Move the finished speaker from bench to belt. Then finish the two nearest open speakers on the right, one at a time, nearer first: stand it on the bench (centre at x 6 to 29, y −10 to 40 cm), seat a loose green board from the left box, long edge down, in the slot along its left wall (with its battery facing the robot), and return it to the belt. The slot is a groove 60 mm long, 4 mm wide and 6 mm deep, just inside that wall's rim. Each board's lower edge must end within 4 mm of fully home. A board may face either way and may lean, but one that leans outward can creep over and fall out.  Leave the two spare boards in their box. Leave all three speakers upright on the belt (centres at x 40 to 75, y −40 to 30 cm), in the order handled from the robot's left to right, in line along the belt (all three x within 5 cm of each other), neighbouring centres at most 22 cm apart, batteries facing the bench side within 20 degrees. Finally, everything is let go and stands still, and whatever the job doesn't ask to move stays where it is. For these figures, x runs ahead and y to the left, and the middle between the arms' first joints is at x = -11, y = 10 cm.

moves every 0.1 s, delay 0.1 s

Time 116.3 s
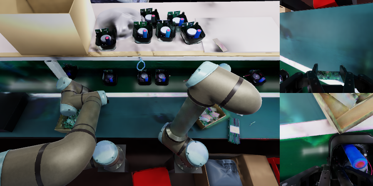C560 R615749413505594534401500514005 L434730363547588508413548491056

R483501495 L516501501493488496500
R483501494 L516501501493488496500
R482502494 L516501501493489496500
R483501494 L517500501493489495500
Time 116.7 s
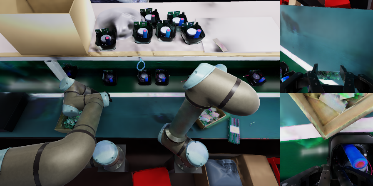C560 R609749411505594534401500513005 L439730364550586509418551474056

R484501494500499501495 L517501501493489495500
R484501493 L516501501493489495500
R483501493 L516501501492489496500
R483502493 L516501500492489496500
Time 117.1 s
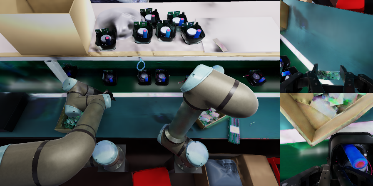C560 R604749409504594534401500512005 L445730365554584509426552458056

R484501492500499500495 L516501500493490496500
R484501492 L516501500493490495500
R484501492 L516501501493491495500
R484502492 L516501501492491495500
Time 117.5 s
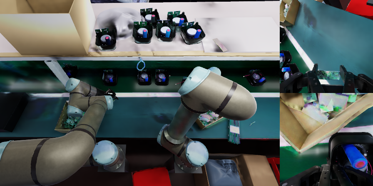C560 R598749406504594534401500511005 L450730365558581509435552444056

R485501491499499500495 L516501501492491495500
R484501491 L516501500492491495500
R484501491 L516502500492491495500
R484502491 L516502500492492496500
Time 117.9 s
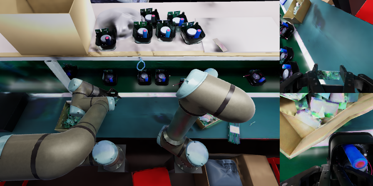C560 R593749403503594534401500510005 L456730366562578508446550433056

R485501491 L517501501492493496500
R484501491 L517501501493493495500
R484501491500499500495 L516501501493493495500
R484501492 L516502500492493495500
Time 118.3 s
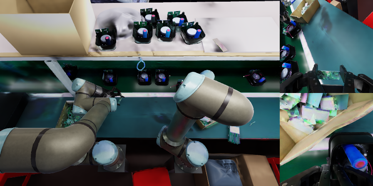C560 R588749400503594534401500510005 L462730367565575508455546424056

R485502491 L516501500492493495500
R484501491 L516501500492493495500
R484501491499499500495 L516501500493494495500
R484501492 L516501500492494495500
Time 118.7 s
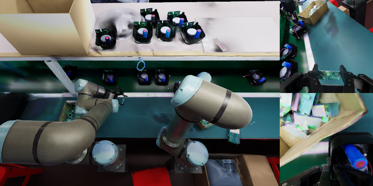C560 R583749398503594534400500509005 L467730367569572507465542416056

R484502491 L516502500492495495500
R484502491 L516501501492495495500
R485501491500499500495 L516501501493495495500
R485501491 L516501501493495495500
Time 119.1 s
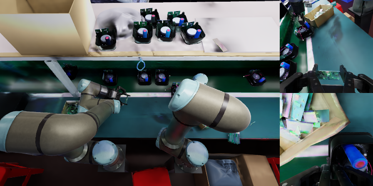C560 R577749395503594534400500508005 L473730368573568505474536410056

R485501491 L516502500493495495500
R484501491 L516502500492496495500
R484501491 L516501500492496495500
R485501491500499500495 L515501500493496495500
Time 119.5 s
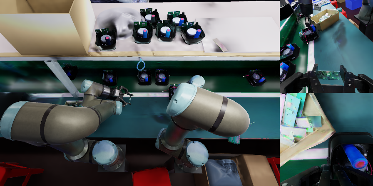C560 R572749392503594534400500508005 L478730369577564504481529406056

R485502492 L516500501494496495500
R485502491 L516501500493497495500
R484502491 L516501500493498495500
R485501491499499500495 L516501500493497495500
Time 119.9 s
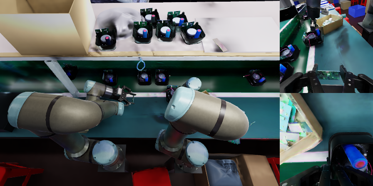C560 R567749389502594534400500507005 L484730369581559503487522403056

R485501491 L516501501493497495500
R484501491 L516502500493497495500
R484502490 L516501500494498495500
R484502491 L516501500494498495500
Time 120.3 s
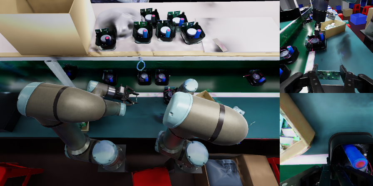C560 R562749386502594534400500506005 L489730370584554502492515402056

R485501490500499500495 L516501500494498495500
R485501491 L516501501494498494500
R485501491 L516501501495499495500
R485502491 L515503500495499495500
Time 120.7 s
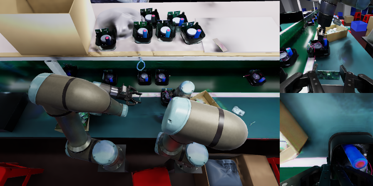C560 R557749383502594534400500505005 L495730370588548501496509401056

R485501491 L515503500495499496500
R485501491500499500495 L515503500495499495500
R485501491 L516502500495499495500
R485502490 L514505500496500497500
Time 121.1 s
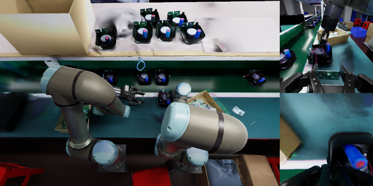C560 R551749381502594534400500504005 L500731371590543499497504400056

R485502491 L512506499497500498500
R486502491499499500495 L510506500
R487502492 L509506499499500499500
R488502492 L509505500499500499500
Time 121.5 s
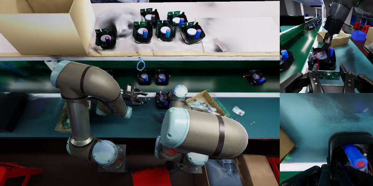C560 R546749378501594534400500503005 L504733371592540498498501400056

R489502493 L507505499
R491502494 L507505500498500499500
R492502494 L506505499
R493502495 L506504499
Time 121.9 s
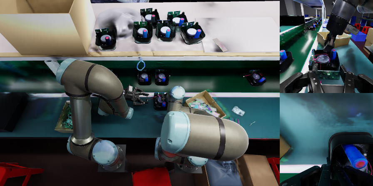C560 R543749376501594534400500503005 L507734371592539498498500400056

R494503495 L505503499
R494504496 L505504499
R495505496500499500495 L505505499
R495505496 L504505499
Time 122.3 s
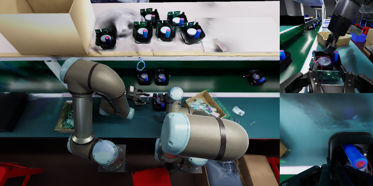C560 R541750375501594534400500503005 L509735371592539498498500400056

R496505496 L504504499
R496504496 L503504499
R497503497 L503503499
R498504497 L502503500
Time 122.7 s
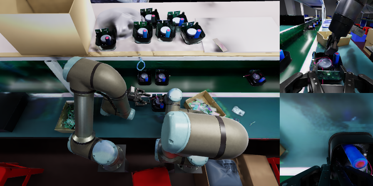C560 R539751374501594535400500502005 L510736371592539498498500400056

R499505498 L503503499
R499505498 L503503499
R499505498 L503503499
R499504498 L502503499
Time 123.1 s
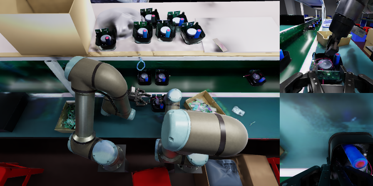C560 R539752374501594535400500502005 L510737371592539498498500400056

R500505498 L502503499
R499504498 L502503499
R499505498 L503503499
R499504498 L503503499
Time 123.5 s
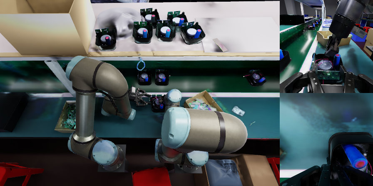C560 R539753374501594535400500502005 L511738371592539498498500400056

R500505498 L502503499
R499505497 L502502499
R499505497 L502503499
R499503498 L502502499
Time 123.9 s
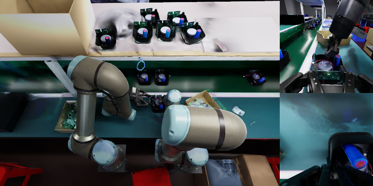C560 R539754374501594535400500502005 L512738371592539498498500400056

R500502498 L501502500
R500502498
R500502498
R500502498
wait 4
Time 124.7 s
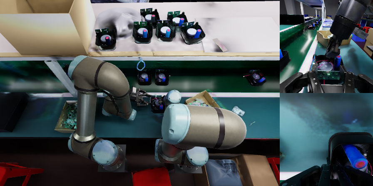C560 R539754373501594534400500502005 L512739371592539498498499400056

R500500500499500500514
R500500500499500500509
R500499501500500500509
hold
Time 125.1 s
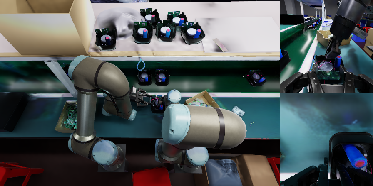C560 R539755373501594533400500502015 L512739371592539498498499400056

hold
hold
hold
hold
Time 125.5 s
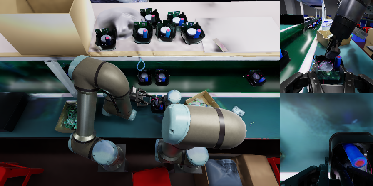C560 R539754373501594534400500502013 L512739371592539498498499400056

hold
L501501500
L502501499
L502502500
L502502500
L501502501
L502502501
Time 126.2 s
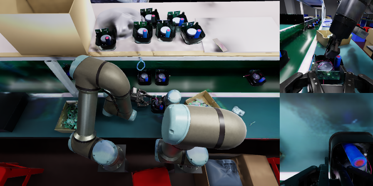C560 R539754373501594534400500502013 L513739371592539497498499400056

L502502501
L502502500
L502501500500501500500
L502502501
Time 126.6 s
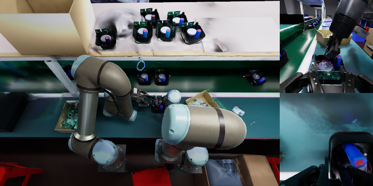C560 R539754373501594534400500502013 L513740371592539497498499400056

L502502501
L502502501
L502501500
L502502501
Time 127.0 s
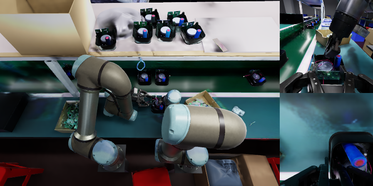C560 R539754373501594534400500502013 L514741371592539496497499400056

L502502501
L502502501500501500500
L502501500
L502501500
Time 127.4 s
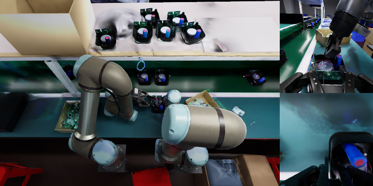C560 R539754373501594534400500502013 L515742371592539496496498400056

L502501501
L502502501
L502503501
L501503501
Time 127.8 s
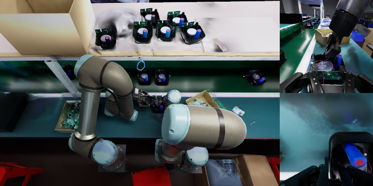C560 R539754373501594534400500502013 L516742371592539495496498400056

L501503501
L501502501501500501500
L501502501
L502502501
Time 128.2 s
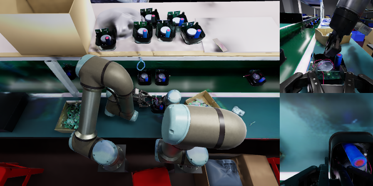C560 R539754373501594534400500502013 L516743371592539495496499400056

L501502501
L501502501
L500500500
L500500500
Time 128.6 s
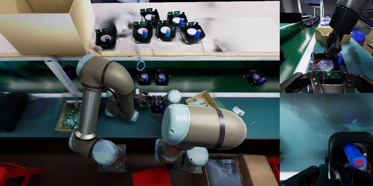C560 R539754373501594534400500502013 L516744371592540496496499400056

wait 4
L500501501
L500502501
L500503501
L500502501500500501500
L500502502
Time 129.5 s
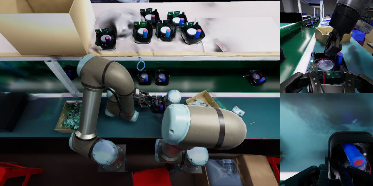C560 R539754373501594534400500502013 L516745371592540496496499400056

L500502501
hold
hold
L500500500
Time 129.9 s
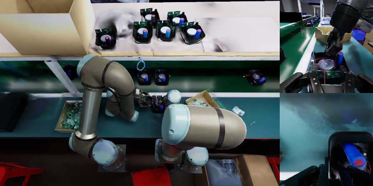C560 R539754373501594534400500502013 L516745371591540496496499400056

hold
hold
hold
hold
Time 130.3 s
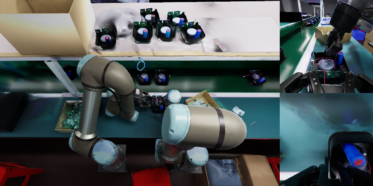C560 R539754373501594534400500502013 L516745371591540496496499400056

L500500500500500500509
L500500500500500500509
L500500500500500500509
hold
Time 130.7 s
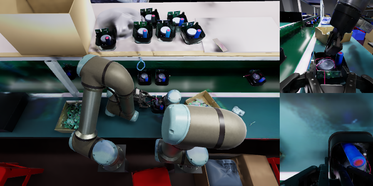C560 R539754373501594534400500502013 L516745371591540496496499400064

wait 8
L493489500
L486478501
L475461502
L471455502
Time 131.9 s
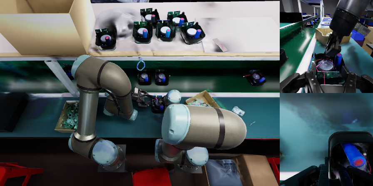C560 R539754373501594534400500502013 L513740371591540495496499400065

L479467501
L491486500
hold
hold
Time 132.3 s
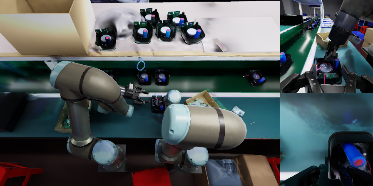C560 R539754373501594534400500502013 L507730372591540496496499400065

R500500500500500500486
R500500500500500500486
R500500500500500500488
R500500500500500500495
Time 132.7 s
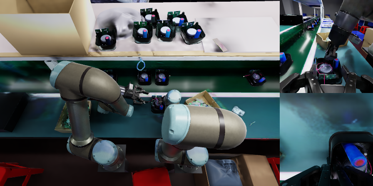C560 R539754373501594534400500502004 L507730372591540496496499400065

R500500500500500500495
R500500500500500500495
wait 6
R500492500
R500484500
R503482502
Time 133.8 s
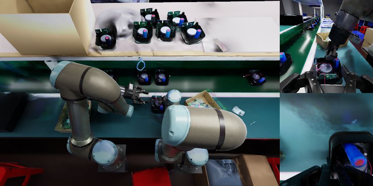C560 R539753373501594534400500502005 L507730372591540496496499400065

R505487504
R510494507
R512496509
R514499510
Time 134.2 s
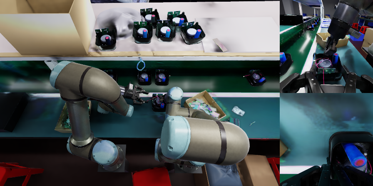C560 R541749375501594534400500502005 L507730372591540496496499400065

R514500509
R515500509
R515500509
R514499510
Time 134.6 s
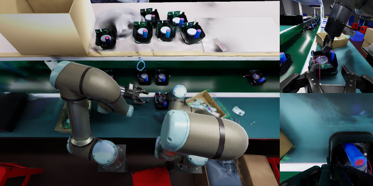C560 R546749378501594534400500502005 L507730372591540496496499400065

R514500510
R514500510
R514500509
R514500509
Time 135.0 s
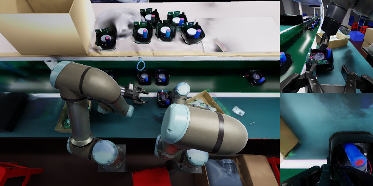C560 R551749381501594534400500502005 L507730372591540496496499400065

R515500509
R515500510
R514500510
R514500510
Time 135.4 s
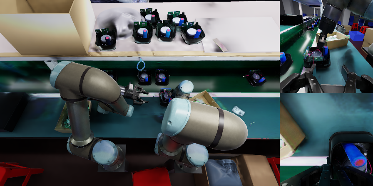C560 R556749385501594534400500502005 L507730372591540496496499400065

R514501509
R515500509
R514500509
R514500509
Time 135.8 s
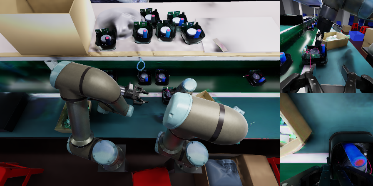C560 R560749388501594534400500502005 L507730372591540496496499400065

R514500509
R515500509
R515500510
R514501509
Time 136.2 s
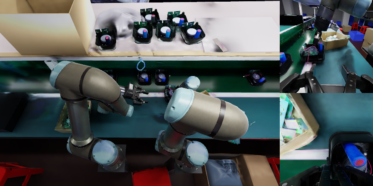C560 R565749391501594534400500502005 L507730372591540496496499400065

R514501509
R514500509
R514500510
R514500510
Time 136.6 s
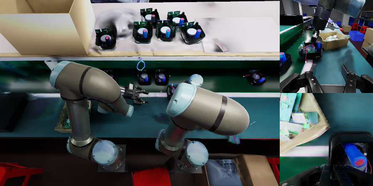C560 R570749395501594534400500502005 L507730372591540496496499400065

R514501510
R514500510
R514500510
R513500511
